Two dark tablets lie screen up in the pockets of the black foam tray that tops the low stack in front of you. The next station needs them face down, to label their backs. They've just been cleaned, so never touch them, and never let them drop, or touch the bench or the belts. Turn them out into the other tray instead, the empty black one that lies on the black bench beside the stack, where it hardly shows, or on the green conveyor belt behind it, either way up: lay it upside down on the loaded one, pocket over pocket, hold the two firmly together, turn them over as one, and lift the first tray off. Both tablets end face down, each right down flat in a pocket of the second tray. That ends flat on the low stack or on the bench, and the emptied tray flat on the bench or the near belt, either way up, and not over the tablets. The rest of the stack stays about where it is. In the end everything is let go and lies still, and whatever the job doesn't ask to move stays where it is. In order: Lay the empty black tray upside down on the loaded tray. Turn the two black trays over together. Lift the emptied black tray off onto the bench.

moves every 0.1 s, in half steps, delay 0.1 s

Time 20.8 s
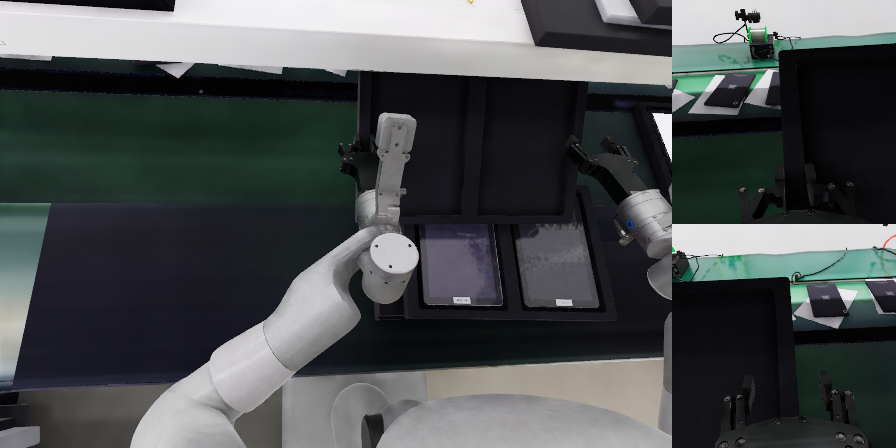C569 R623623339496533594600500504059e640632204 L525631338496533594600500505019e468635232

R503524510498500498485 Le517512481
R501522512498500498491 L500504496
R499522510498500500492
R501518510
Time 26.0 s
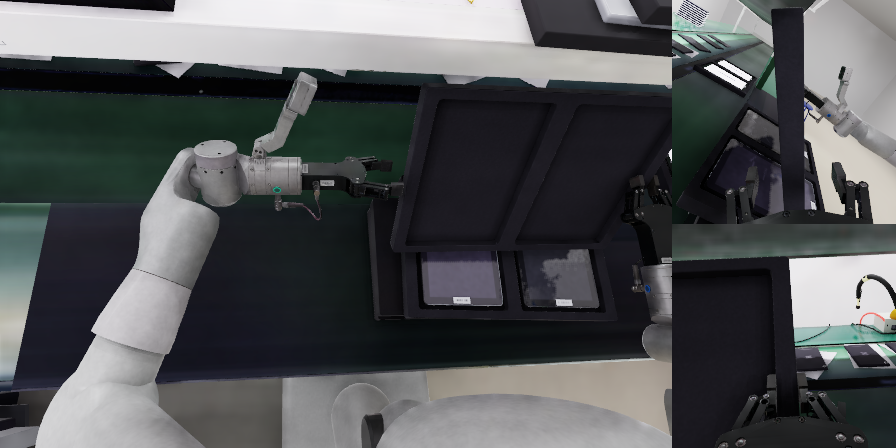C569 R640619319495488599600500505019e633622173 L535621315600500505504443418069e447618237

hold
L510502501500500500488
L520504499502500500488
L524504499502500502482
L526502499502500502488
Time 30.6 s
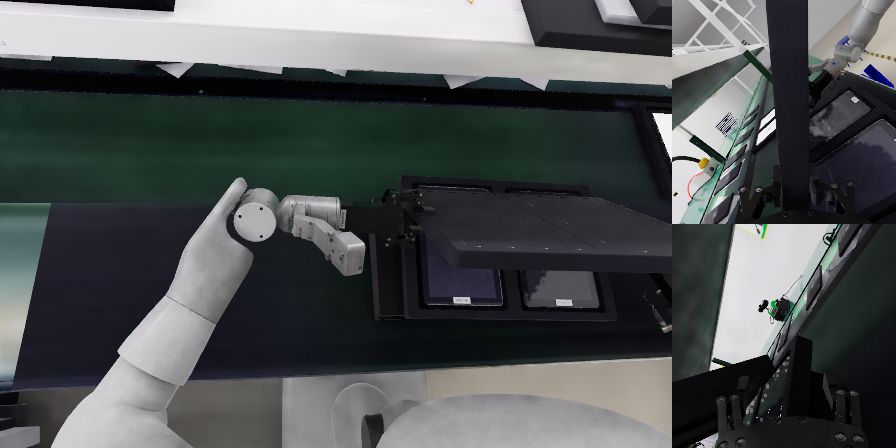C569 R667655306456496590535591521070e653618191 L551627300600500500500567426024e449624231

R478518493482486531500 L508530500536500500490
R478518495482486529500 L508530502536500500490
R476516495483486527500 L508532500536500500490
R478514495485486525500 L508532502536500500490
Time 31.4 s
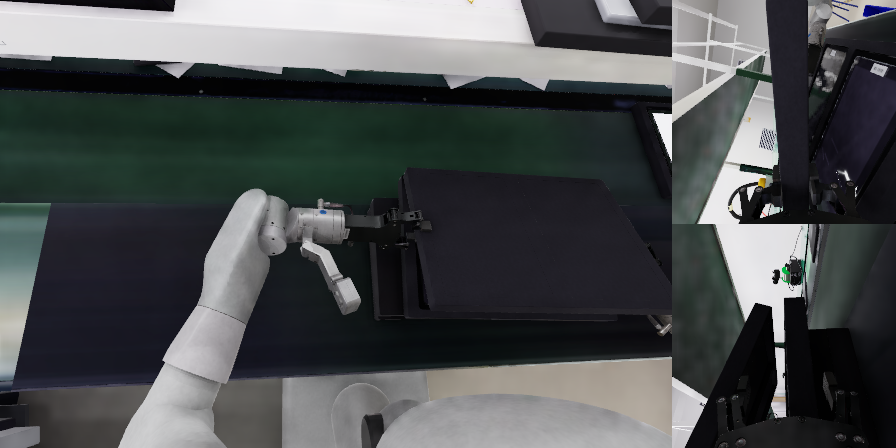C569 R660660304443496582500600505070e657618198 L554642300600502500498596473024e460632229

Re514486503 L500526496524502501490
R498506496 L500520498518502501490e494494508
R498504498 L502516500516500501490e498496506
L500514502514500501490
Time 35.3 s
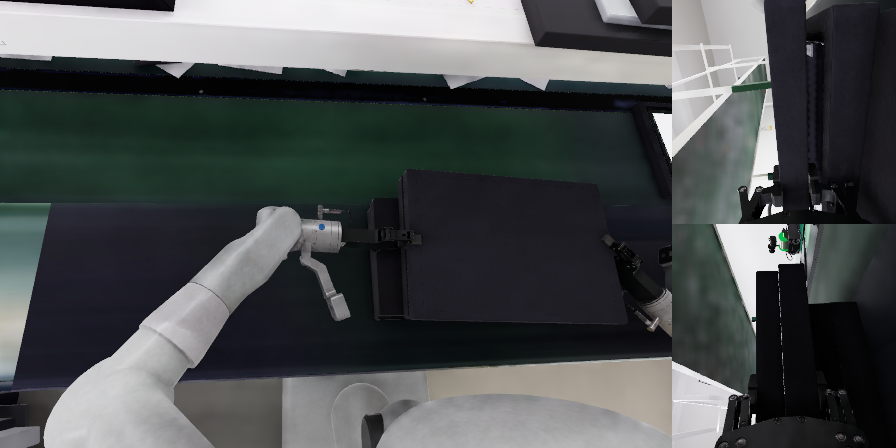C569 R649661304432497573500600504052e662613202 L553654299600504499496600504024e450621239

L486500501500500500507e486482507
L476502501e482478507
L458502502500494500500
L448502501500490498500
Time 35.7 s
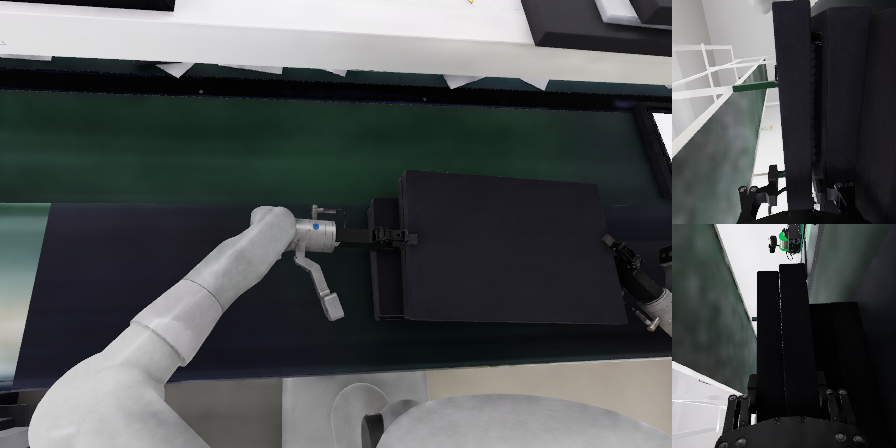C569 R649661304432497573500600504053e662613202 L550654299600504499496600505032e448618239

R498492502500500498490 L438502499498482494500
R496486502 L432506500498474492500
R496488498 L454508496498482496500
R490480497500500496490e511478483 L458514496498482496512
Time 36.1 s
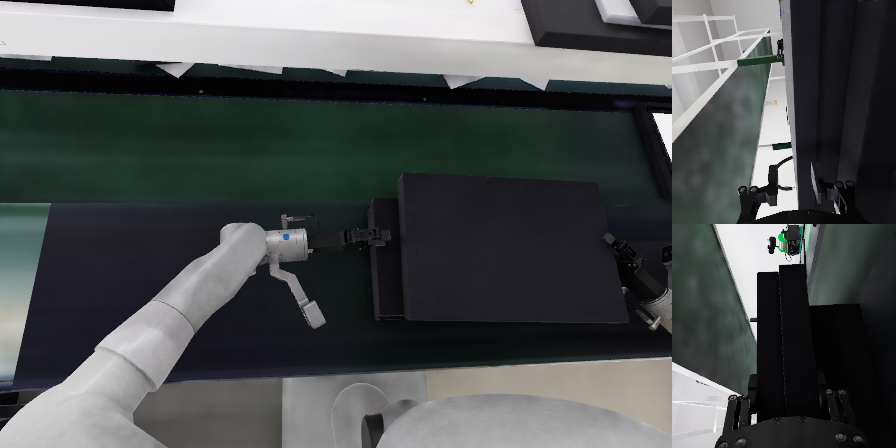C569 R649660304432498573501600504053e662612201 L538655300599500513500600504032e442616231

R482468497500500492490e512470471 L448514501499474490512
R470466494500498492490 L440528497497470490521
R464472492498496494490 L446532495496470492515
R458480492498496496490 L452532498496472492520
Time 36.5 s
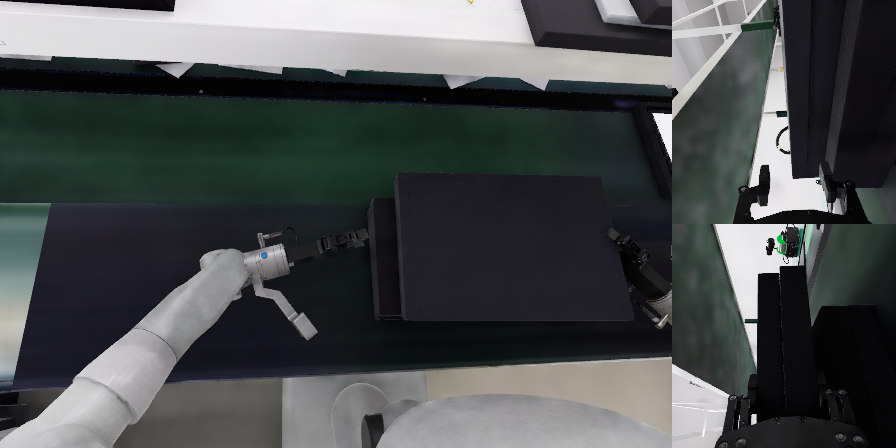C569 R646654305433501574507600504053e663608196 L527657301595493531505600505051e439615224

R456484492500498496490 L456530498496476492513
R452492492 L470522496492484492510
R450496491 L484514497486492493505
R450500493 L494506498469500484500
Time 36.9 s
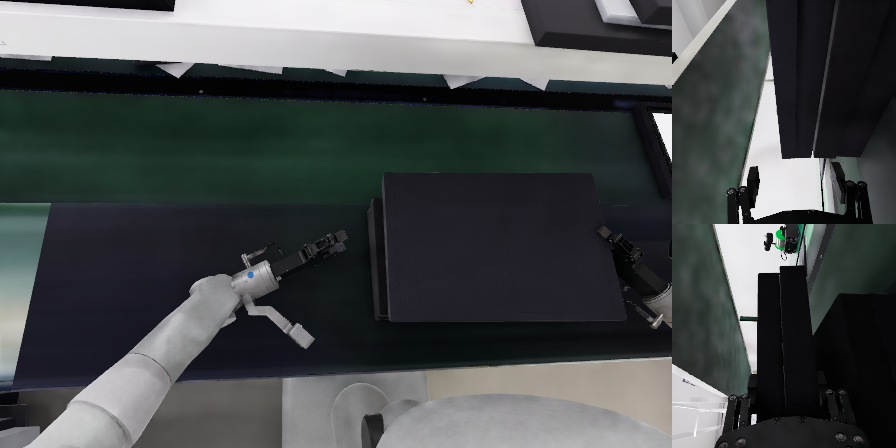C569 R639652304433503574510599504053e662607191 L520662301589489545511599502068e438615218

R452500496 L498504498455504476500
R466500494 L500506498471504486500
R470502494 L502504498465506482500
R470502496 L502500498449506473500
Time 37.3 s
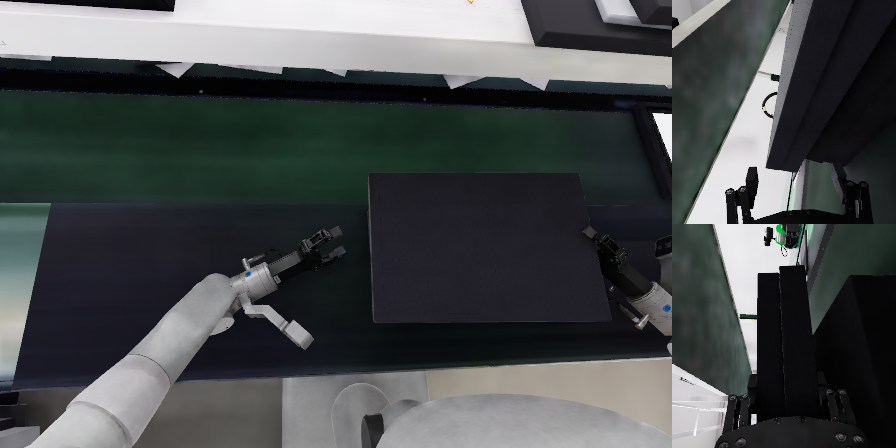C569 R632652304433503574510599504053e661608189 L519662301588489546524594476070e438615218

R468502496 L502502496451506475500
R476500497 L502502496469504484500
R480500495 L500502498465506482500
R478500495 L500502498451506475500
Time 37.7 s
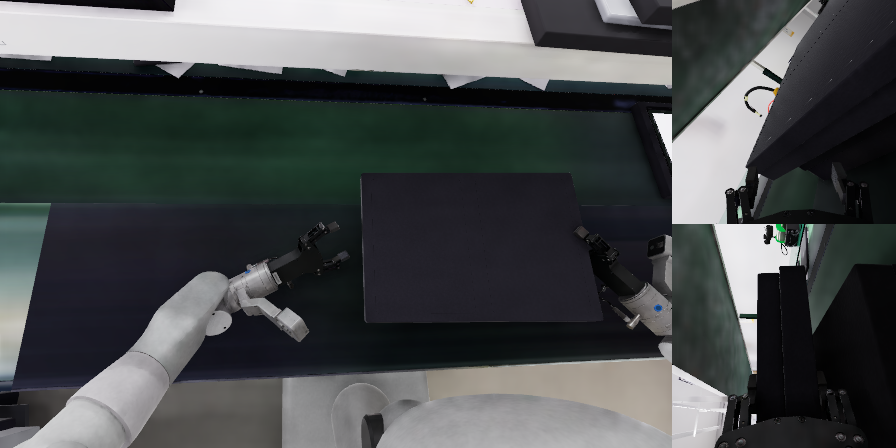C569 R629652304433503574510599504053e659609188 L519662301588489547537577448070e438615220

R476502495 L500504496447508473500
R478502495 L502504492459508480500
R484500495 L502504494443510471500
R486500497 L502500496416512456500
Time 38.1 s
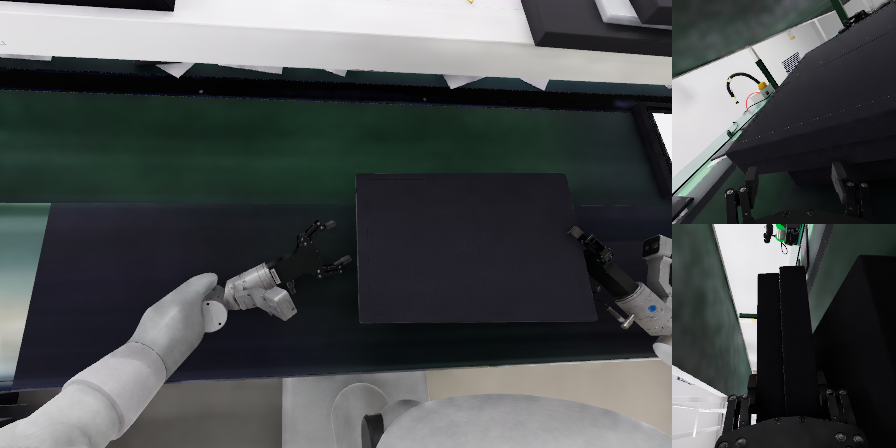C569 R626653304433503574510599504053e659609187 L519662301588489547546550427070e436612224

R490500497 L504498494399514447500e494472540
R490500495 L500496496381516436500e493480522
R492498496 L500490492366518425500e494486508
R492498496 L503478488354518412500
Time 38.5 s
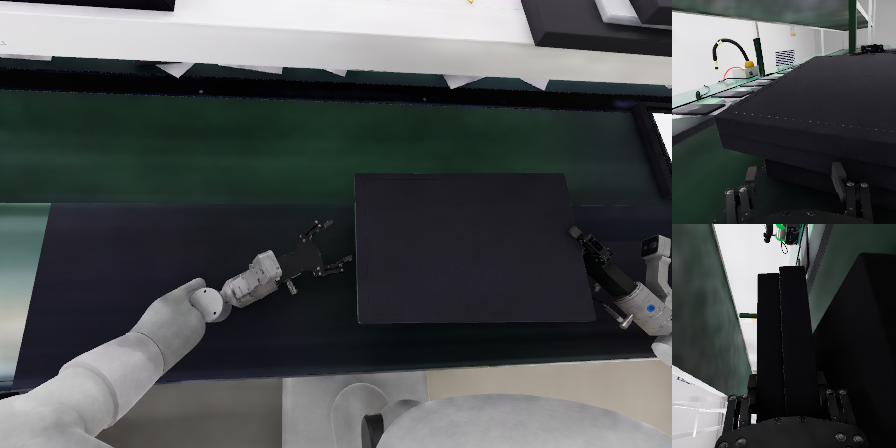C569 R626653304433503574510599504053e659609187 L519665302587495549549497413070e435608229

R494500498 L503466488351516404500
R496500498 L503458490357514404500
R496500498 L500464494374512415500
L500478496391510432500
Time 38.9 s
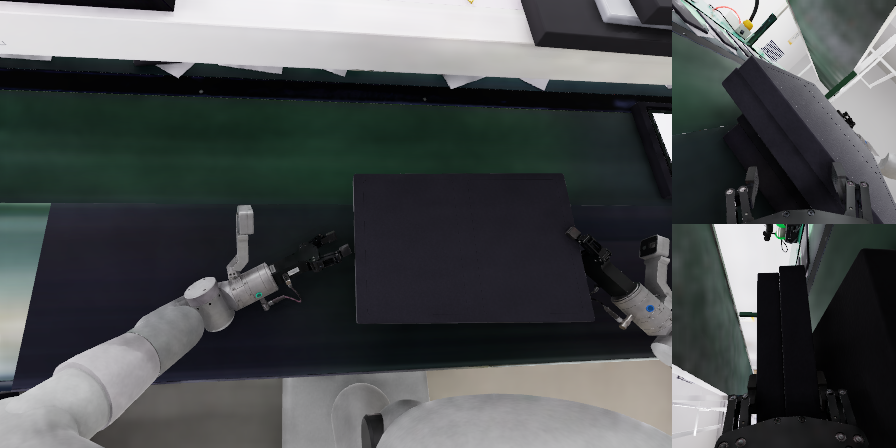C569 R625653304433503574509599504053e659609187 L519664301588493547520415451070e435607229

L500490498428508458500
L500498498461506478500
L500500500482502491500
hold
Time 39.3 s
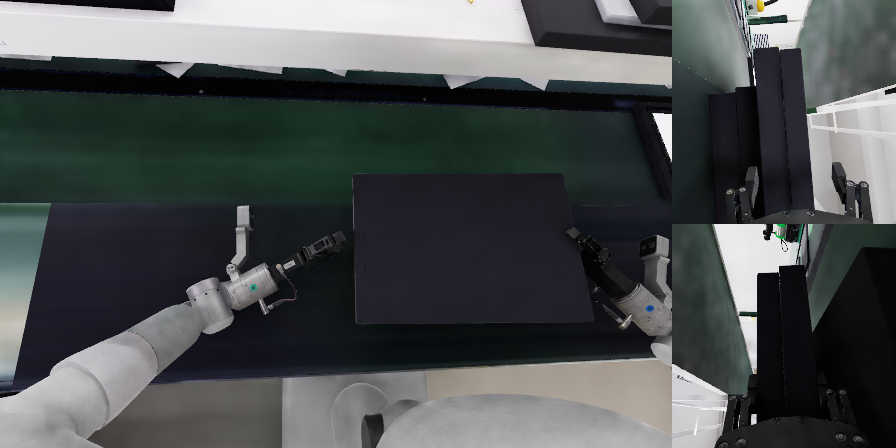C569 R625653304432503574509599504053e659609187 L519661301588490546492400495070e434606229

hold
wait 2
L510502495500514500500
L518504491502528500500
L522502495504532500500
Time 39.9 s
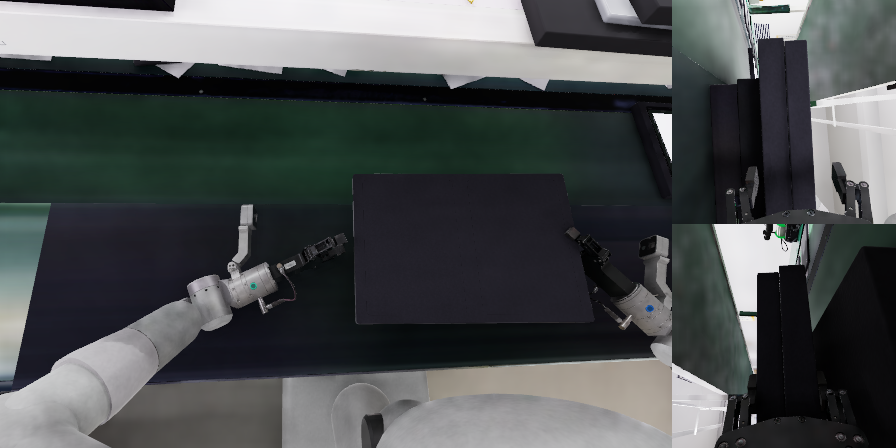C569 R625653304432503574509599504053e659609187 L520662300590491543491400497070e435607230

L522504495504532500500
L524502495504532502500
L526502497504532502500
L530500500504530500500e536520538
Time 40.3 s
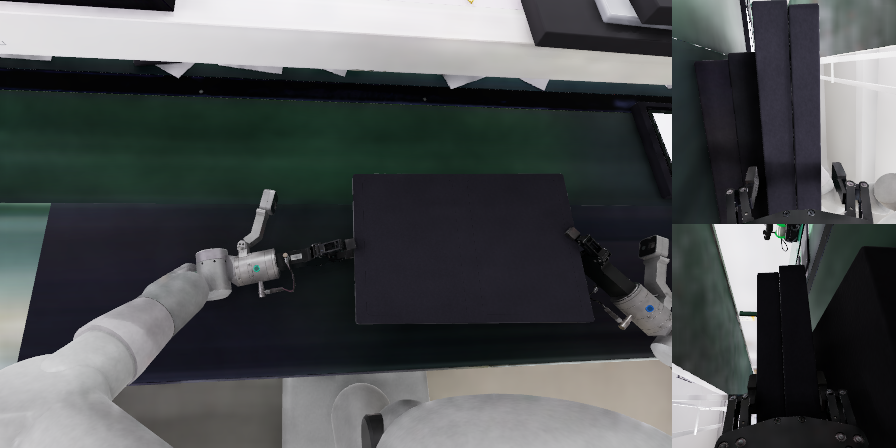C569 R625653304432503574509599504053e659609187 L525662298598490517491400497070e440609240

L534500502504528500500e540520538
L532496504504520500500
L530496504502514502500
L520498501500508500500
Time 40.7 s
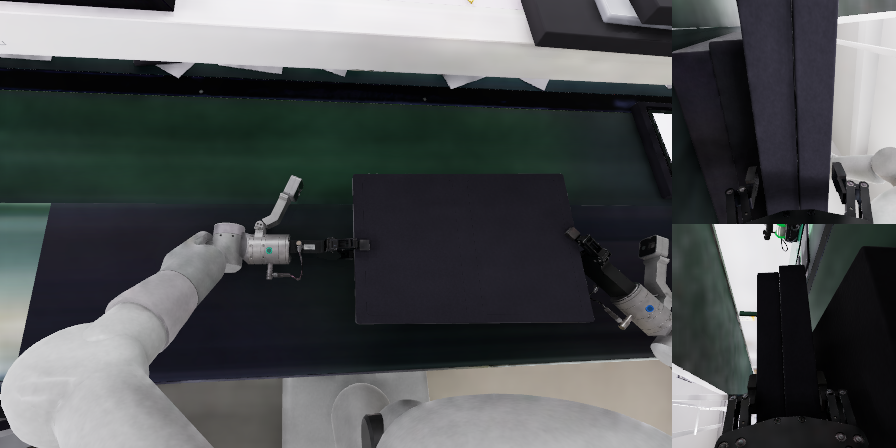C569 R625653304432503573509599504053e659609187 L532662297600491498491401496070e447612247

L514498501
L506502500500500500460
L502500500500500500460
L502500500500500500460
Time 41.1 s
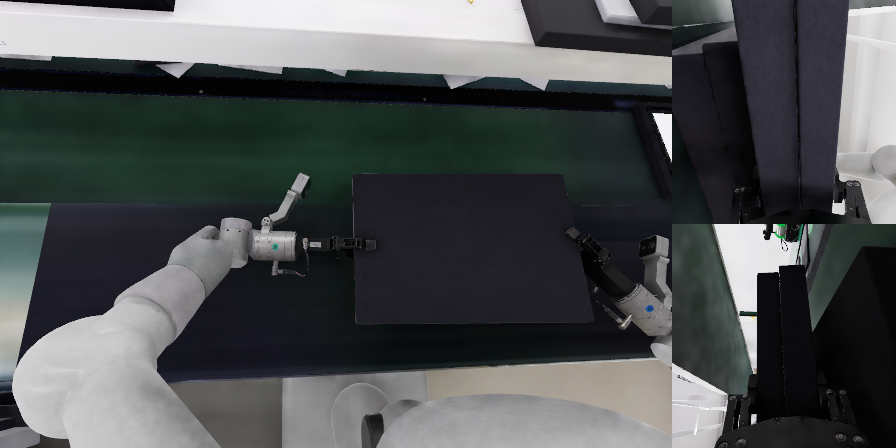C569 R625653304432503573509599504053e659609187 L534662297600491496491401496058e449612249

R500500500500500500460 L502498500500500500460
R500498500500500500460 L502498500500500500460
R502498502500500500460 L502498500500500498460
R496468500510496501490 L498464498512500501490
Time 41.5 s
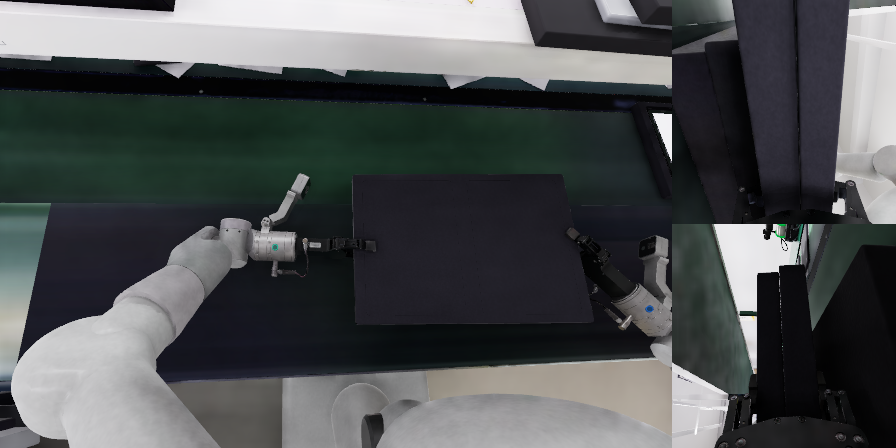C569 R624653304432503573509599504051e659609187 L534662297600491496491400496051e447612248

R492436498522492501490 L492432494524498501490
R480432491530484502490 L481422489532496504490e444464455
R475446487530478502490 L475434485532496504490e450468451
R469452486528476499490 L469442482530496504490
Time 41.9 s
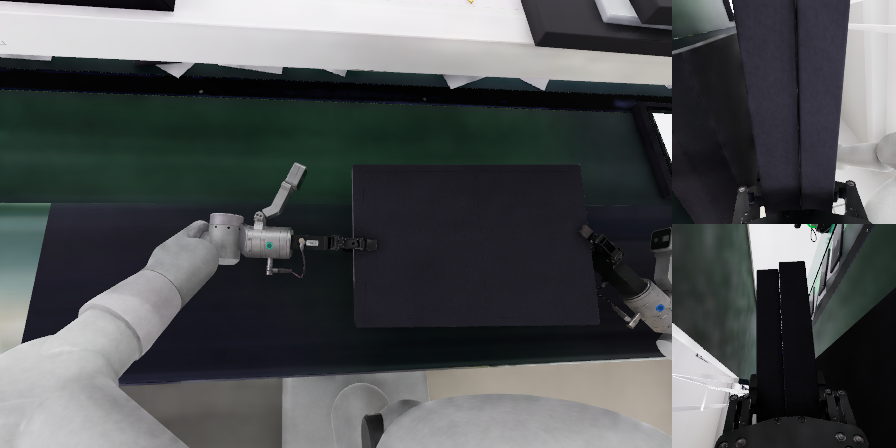C569 R622642302426491567507598521051e660609188 L531651295600494497494402479051e440606242

R467450484530476498490 L467442482532496504490
R463444482530478496490 L461434482532496504490
R461438484528480495490 L459426484530498504490
R457430482528480495490 L457418484530498504490
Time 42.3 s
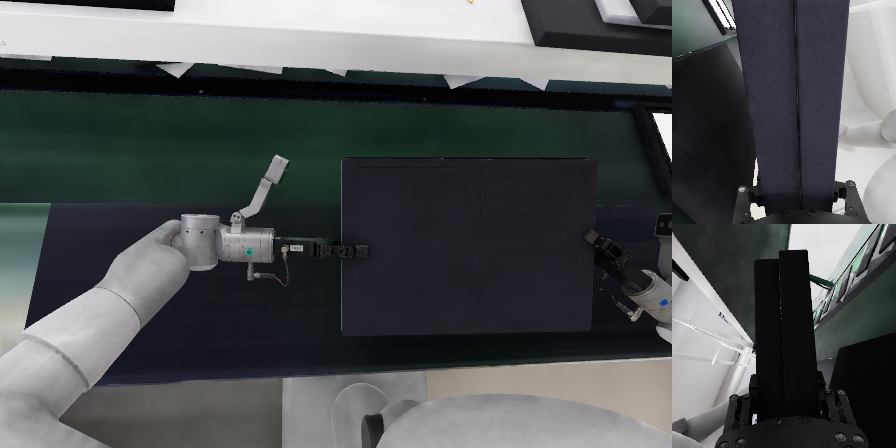C569 R614631298416480551503591541051e662608193 L524639291600498498497409459051e431597233

R457424482530482496490e504498508 L455414484530498504490
R457424480530484494490e504498506 L453414482530498504490
R457424480530484494490 L453414482532498504490
R457434478530482492490 L455422480532498504490
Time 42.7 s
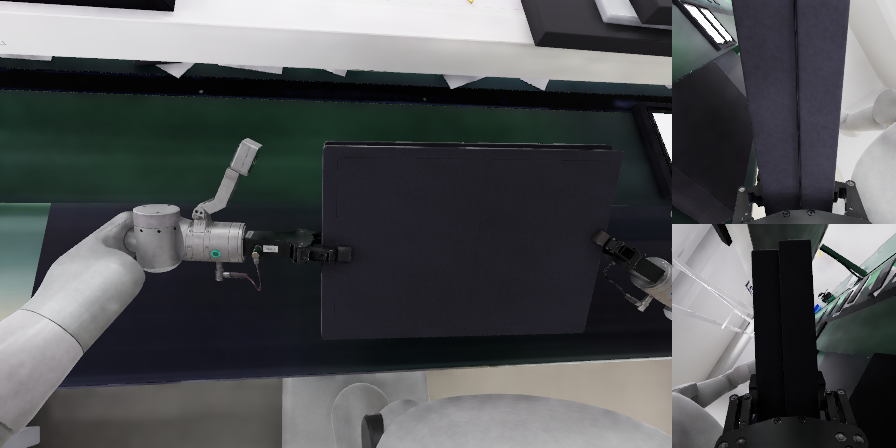C569 R605617294410474535500581559051e663607195 L515623287600501499500419441051e425585223

R459444478533482490490 L457430480532498504490
R467464480533484488490 L463450482532498504490
R473476481533484486490 L469464484532498502490
R479490481531486484490 L475480485532498502490
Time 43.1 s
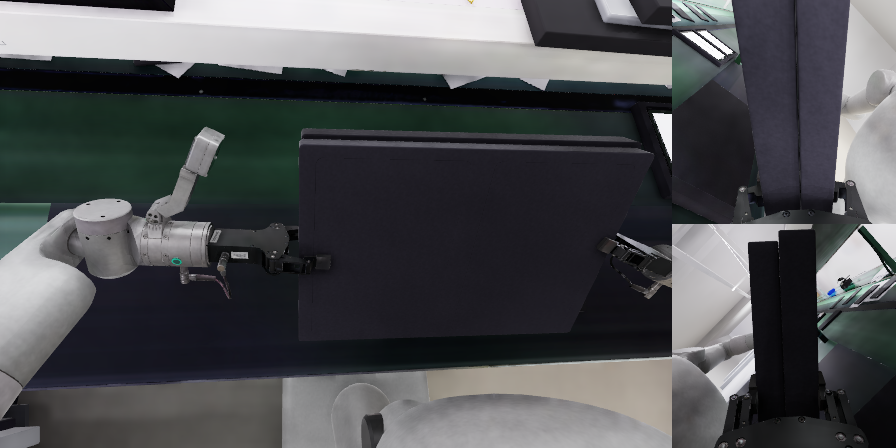C569 R597607289405475517497565576051e666606199 L507612283600504501503435424051e422576214

R481496481531486482490e523468527 L479490485532498502490
R483500483529488479490e533448528 L481496485528500501490
R485504481529488475490 L481498485528500499490
R487506481529490475490 L485500485528500499490
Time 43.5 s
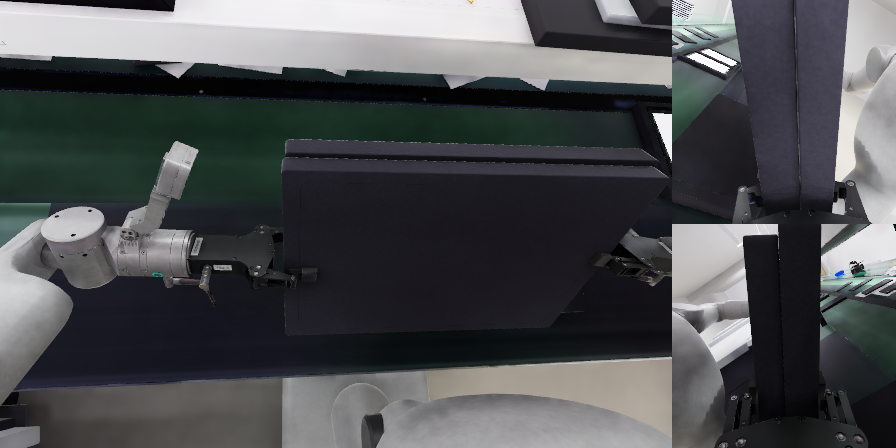C569 R593605284401486503496547588051e670600204 L503610279600505502504453412051e422572210

R489506483527490477490 L487498485528500499490
R493504486529492477490e516458509 L489496489528500501490
R495506488531494476490e514462505 L490496491528500501490
R498508494531496478490 L494498496530498500490
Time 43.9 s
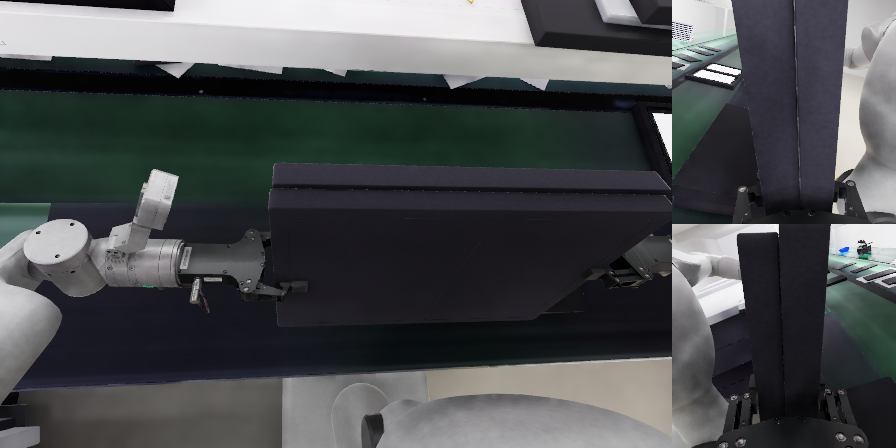C569 R590606280400502495496527596051e673593206 L501611277600505503504473404051e422570208

R500506498531498480490 L496500500532498500490
R502506502533500482490 L498500504532500502490
R502506506535500484490e502486492 L498500508532500502490
R501508510535502486490e505482490 L497502510534500500490
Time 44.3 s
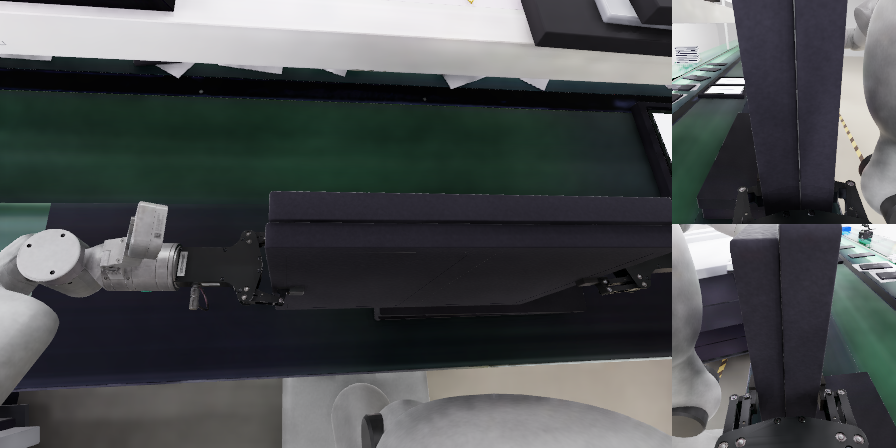C569 R590607279402518494495504600051e673592205 L500611276600505504504495400051e422570207

R501512510535504484490 L497504512534500500490
R501514510533504486490 L499506512534500502490
R503510512535506488490 L499504514536498500490
R507510514537506486490e495496476 L505506514536500500490
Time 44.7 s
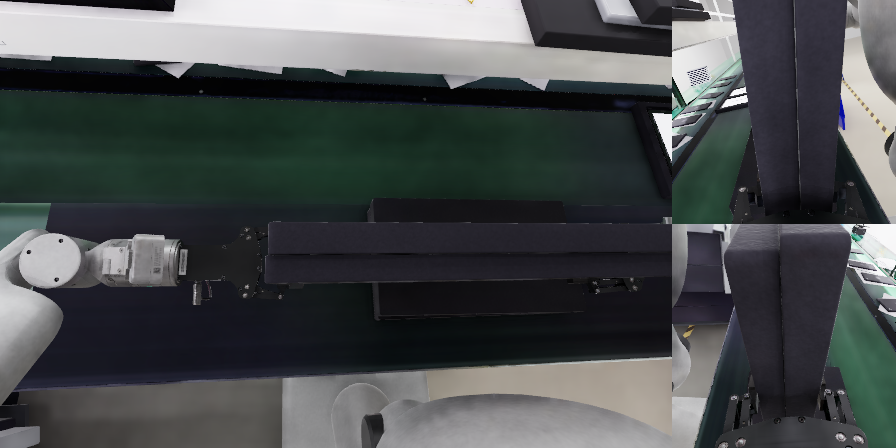C569 R590609280404529501495480598051e673591202 L500613278600506505504520402051e422571209

R511512519535508488490e495490472 L509506518534500500490
R523518519533510488490 L521508521534500500490
R533518520535510488490 L529508522534500500490
R543518526535512488490e486504463 L539508524534500500490
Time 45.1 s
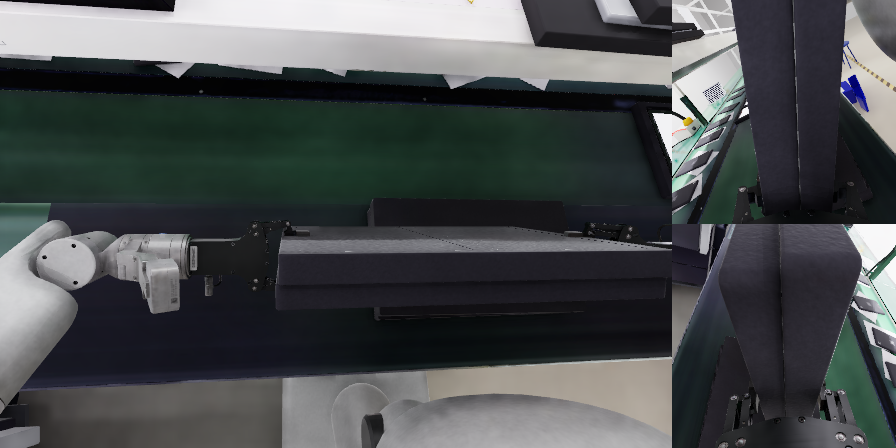C569 R593612282408538513495456590051e671592196 L503616282600505506503544410051e422575212

R549518529535512488490e488496463 L547510524534500500490
R551524525533514490490 L549514523534500498490
R549528523535514490490 L547516520534500498490e509550520
R543528520535516490490 L541520518532502496490e511558517
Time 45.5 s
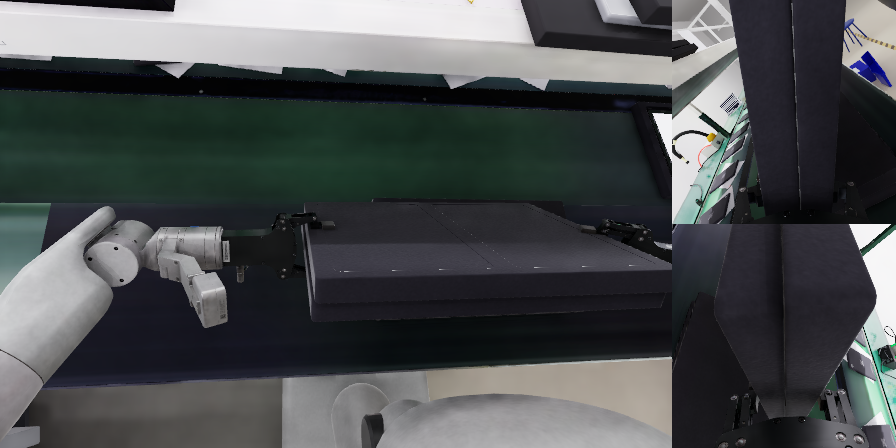C569 R602617287414541529495435576051e667595188 L511620287600505508503565424051e423581217

R539530518533516490490e464522452 L537528514530502494490
R535534514533518490490e455530450 L533534512530502494490
R532542510532520492490 L529542512530502494490
R530548510532520492490 L529548512530502494490
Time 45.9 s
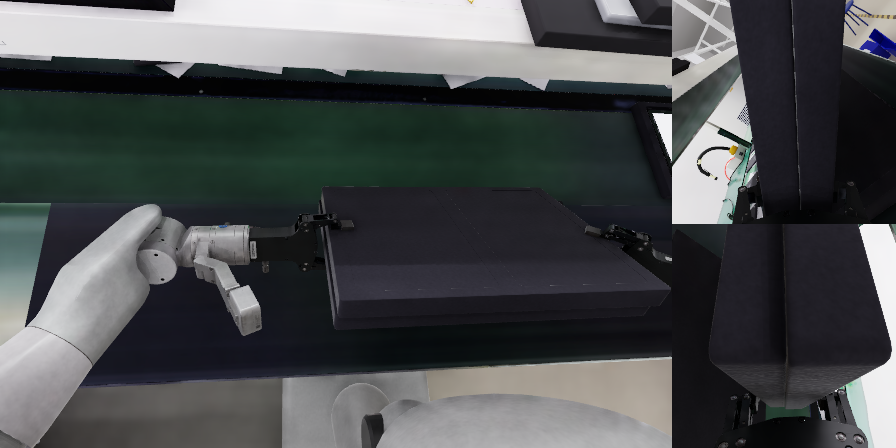C569 R609626289422541547494420559051e658602179 L518628290600503508502581441051e427593221

R531546512532520494490 L529550512530502492490
R531544514534518496490 L531550512532502492490
R533544516536518498490 L533548514532502492490
R539538518538516500490 L537542516532502492490
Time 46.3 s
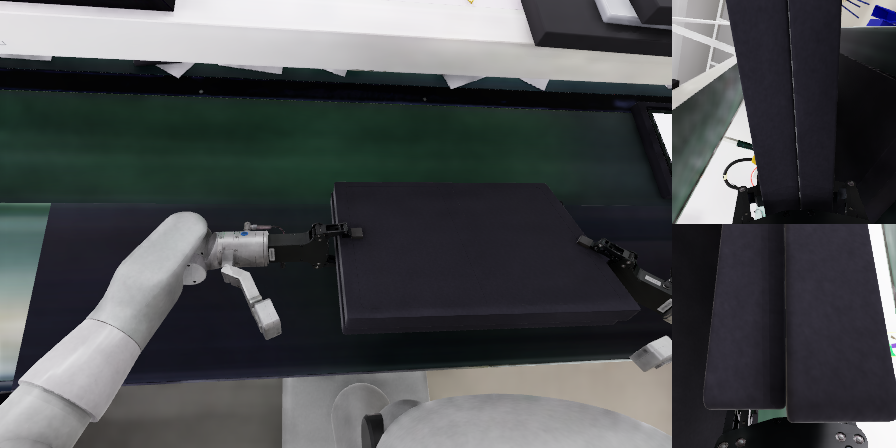C569 R615637290431534564492409540051e640616173 L524641293600499507503593462051e434607224

R541532518538516500490 L541538518530500492490
R539528518536514502490e474514505 L539534518528500491490
R531526512534508504490e510494497 L533530516528500493490e533524530
R518520503522502503490 L520516509516498495490e506496530
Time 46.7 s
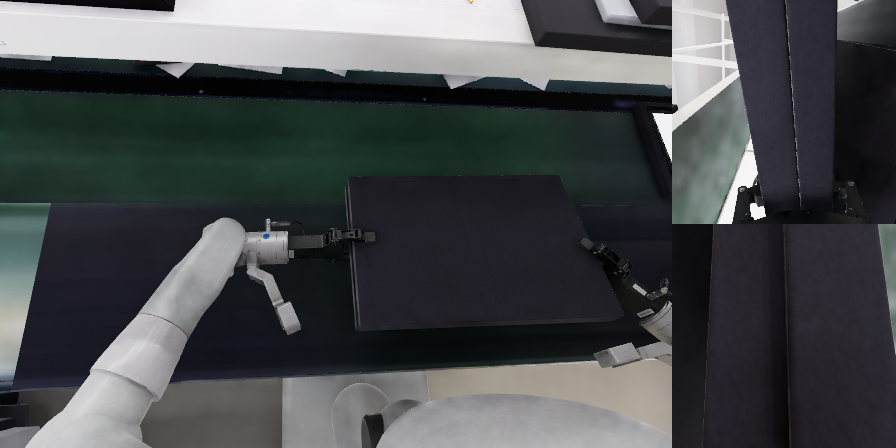C569 R622645294439520577491402518051e626626174 L532651296600495505506599485051e444620227

R508524498520500503490 L510516507514500497490
R502524498518500501490e512496503 L504520506514500495490
R504520500516500503490e534482496 L506518508514500495490
R502512496508498502490 L506508504508500496490e503496520
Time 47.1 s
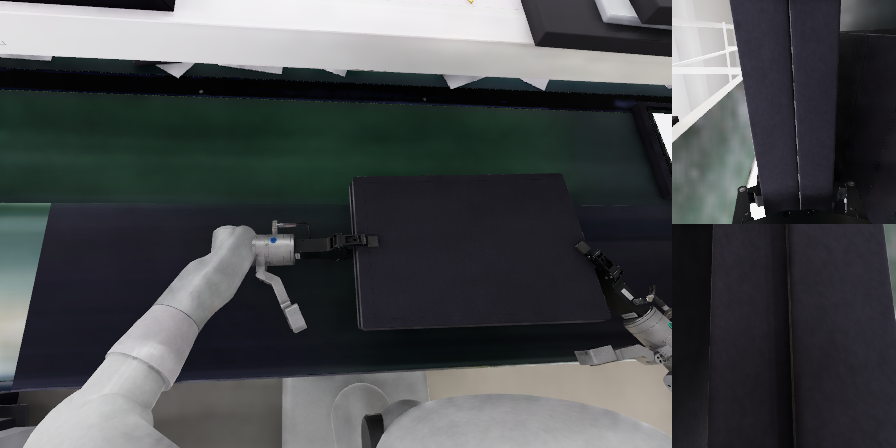C569 R624649295440510579491401506051e626626175 L533656297600493505507600495051e446620231

R500510494506498502490 L502504504506500496490e499492518
R498510496506498502490e538476494 L500504504506500496490
R500512496506498502490e548470494 L502506504504500496490
R500512494506498502490 L502506504506500496490
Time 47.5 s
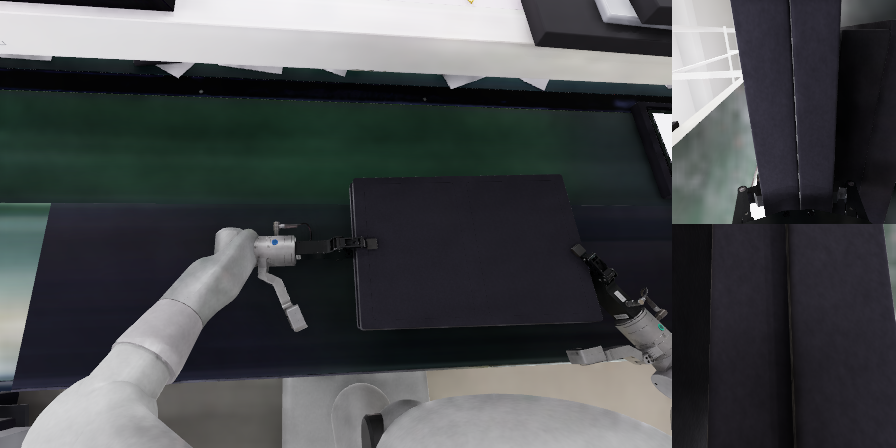C569 R625653295440506580490400500051e633623175 L534660297600492504508600500051e447620234

R498510494 L502504504506500496490
R498508496504498502490e524488503 L502500504
R500508496e528484503 L502502504
R498506494
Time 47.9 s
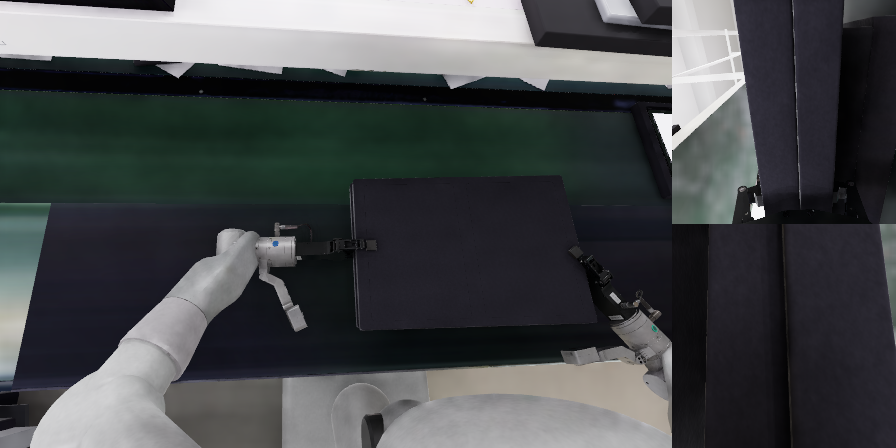C569 R625654295440503580490401496051e637620175 L534662297600491504509600503051e449621235

R498504494
R500504494 L502496502
R500504494 L502496502
R498504494 L500496502
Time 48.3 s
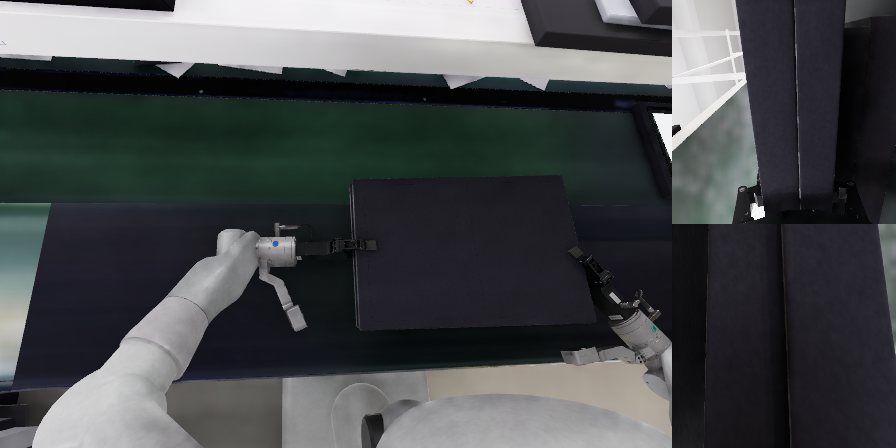C569 R625655295440503580490401496051e639619175 L534662297599491504509600504051e449621236

R498504496
R500502498
R500502498
hold
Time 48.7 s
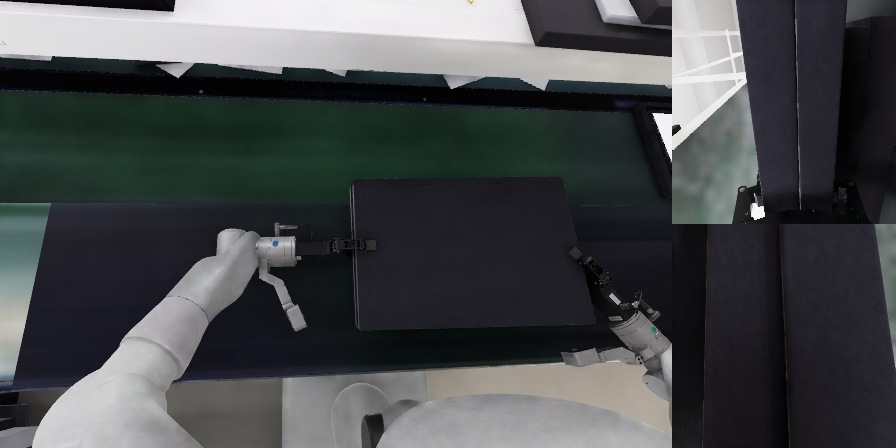C569 R625655294439503579491400496051e639619175 L534662297599491504509600503051e449621236

hold
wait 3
L500498502502498500520
L500498502502498500520
R510498501500502498490 L494498500500494502517
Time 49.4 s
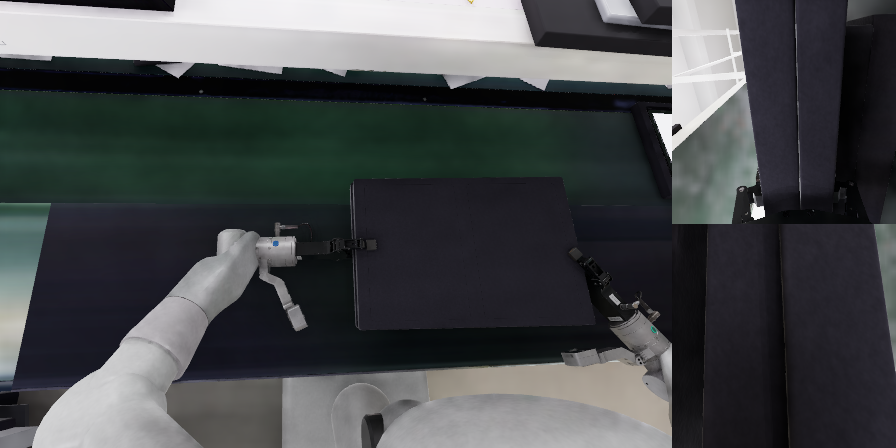C569 R625655294439502579491400496052e639619175 L534661298599490505510599504059e449621235

R518494501 L484510495496492508505
R536492502500504498490e524482499 L474510495493486512500
R550488503502506498490e532476502 L470508496493482514500
R556488501502506498490 L472508493495484512500
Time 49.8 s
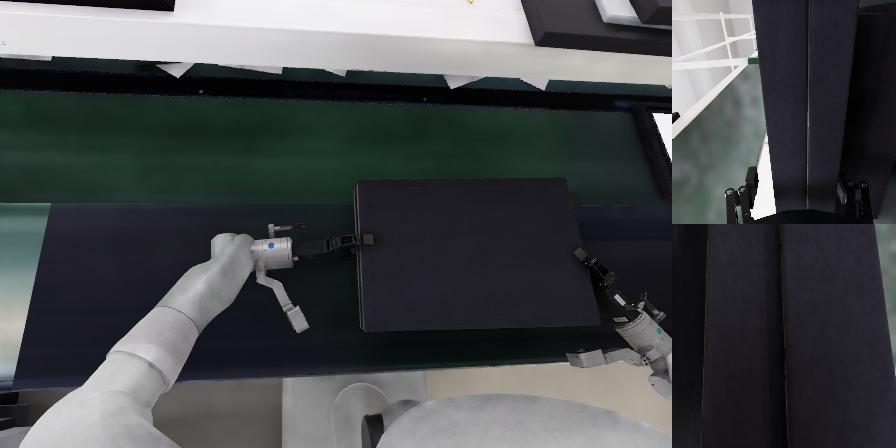C569 R628655294439503580491400497053e641618175 L531660299599493513507600502070e445620231

R556486503502506498490 L478508491495488510500
R558484505504506498490 L488504491488490507500
R558484505504506498490 L496500492482490505500
R558486505504506498490e532478510 L503494490476488503500
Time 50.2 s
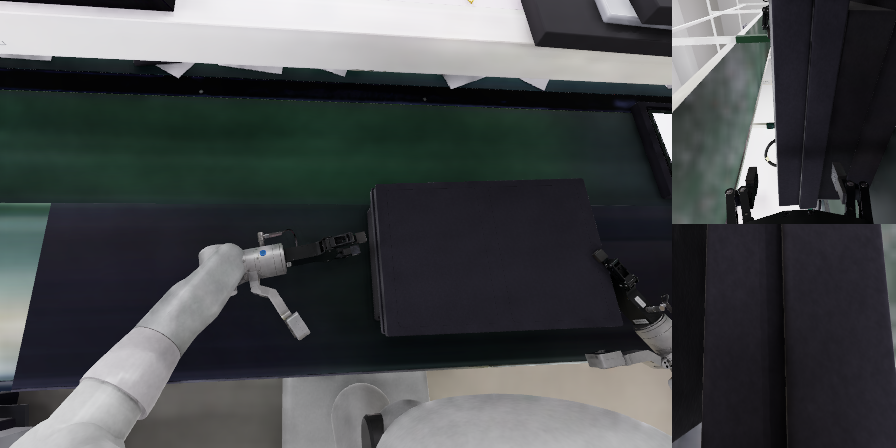C569 R637654293441504581489401497053e646615176 L528659299597498523503600496070e440617223

R556484505504506498490e534474510 L505490490470486500500
R542488504500504498514 L505490490466486500500
R534492504500504500511 L507492490466486502500
R524502503496504500516 L509494490468486502500
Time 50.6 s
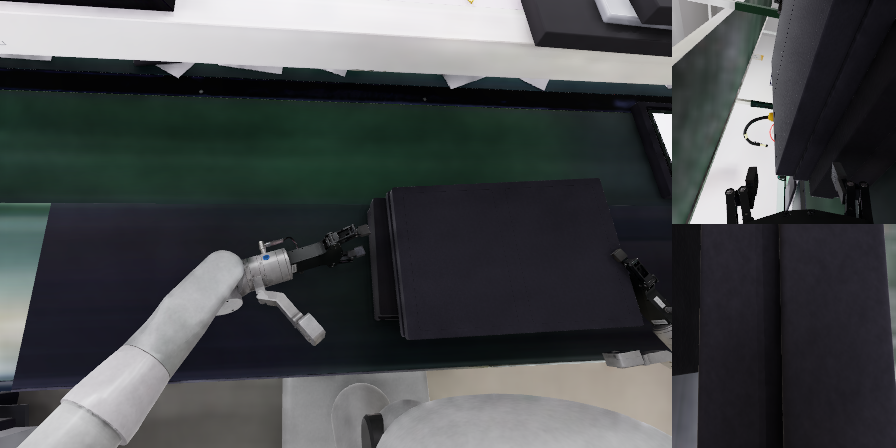C569 R646653293443506582488401498059e651611178 L530655299594503534507597475070e436613218

R516508507494500502508 L511494491466486500500
R514516507490498501500e527482517 L514498491466484498500
R514522509488498501500e533478520 L517498489466486498500
R512524507486500499500 L519500489466486498500
